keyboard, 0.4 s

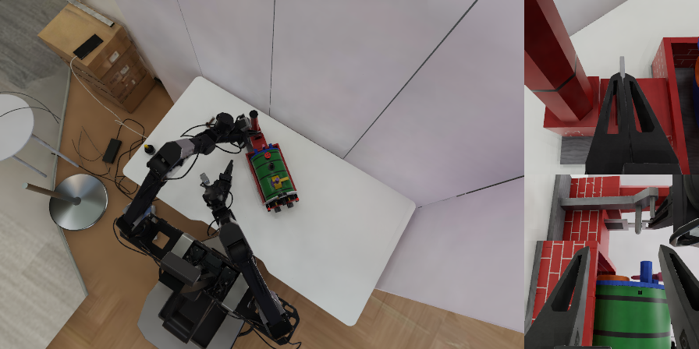R -130 1215 368, 27 13 95, 11 -99 10, 47. L -31 1187 501, 82 49 29, 33 1 -94, 3. Camera 1323, 0 97 26, 100 0 0

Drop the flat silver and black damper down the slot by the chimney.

L> f6 x3
